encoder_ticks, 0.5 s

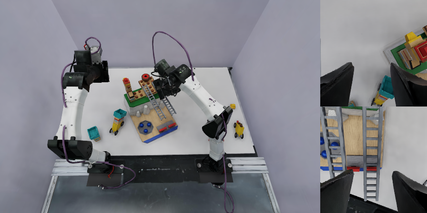R joints 41 114 129 -79 7 13, 322 -34 243, 41 19 -89, 45 -90 2, 55. L joints 0 84 101 -52 0 0, 382 296 329, 80 -2 -60, -2 -100 0, 56. Camera -173 14 950, 51 -2 -86, -1 -100 1
2520,3348,3510,1144,2131,2200,55,2045,3006,3192,1451,2049,2048,56

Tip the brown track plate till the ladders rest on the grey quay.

2519,3307,3353,1287,2135,2199,55,2045,3006,3192,1451,2049,2048,56
